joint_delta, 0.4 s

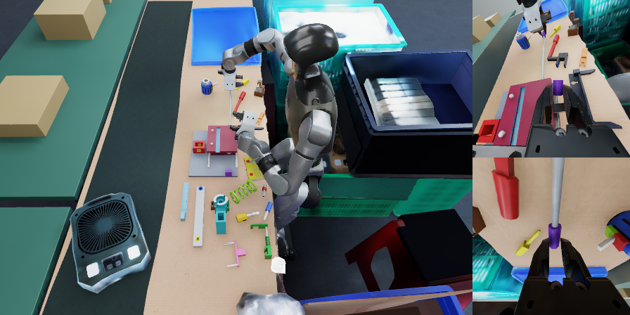R joints -61 -84 86 23 4 4 55, 228 -394 33, -1 -26 -97, 100 -6 0, 16. L joints -33 31 -46 -25 -4 29 -43, 196 -83 80, 4 -87 -49, -95 11 -28, 15. Camera 260 737 948, -3 -61 -79, -100 5 0

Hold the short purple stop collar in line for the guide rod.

R500500500500500500500484 L509464460541533444525485
